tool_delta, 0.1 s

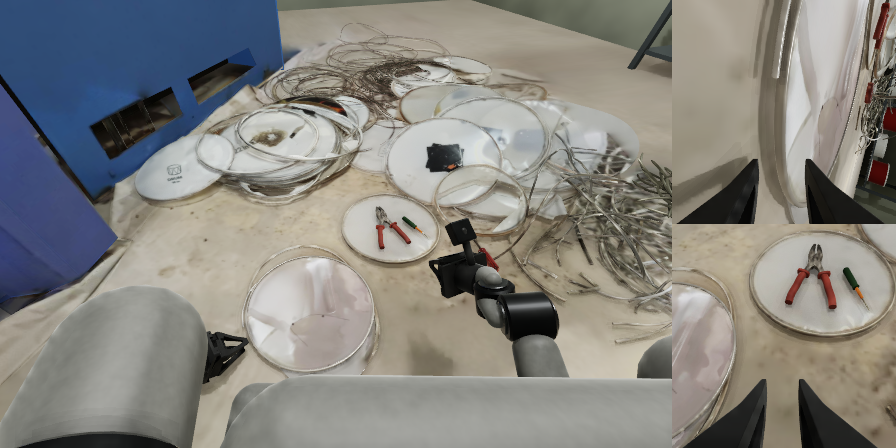R 221 531 403, -30 58 76, 93 1 37, 20. L -226 719 299, 70 50 51, 41 -86 29, 28. Base. Camera 748, 0 71 70, 100 0 0

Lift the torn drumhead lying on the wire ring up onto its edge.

R500500500500500500501 L500495502500500500499 B500500500
